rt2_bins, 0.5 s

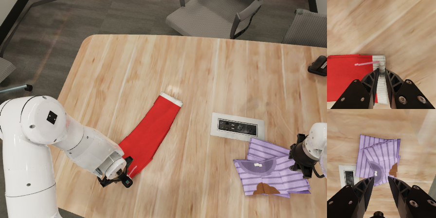R 419 -444 191, 0 0 -100, -100 -9 0, 34. L 270 166 37, 0 -1 -100, -84 54 -1, 12. Camera 90 -53 1054, 45 10 -89, 21 -98 0

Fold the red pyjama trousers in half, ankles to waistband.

0 128 128 128 128 128 128 149 142 183 129 127 129 79 255
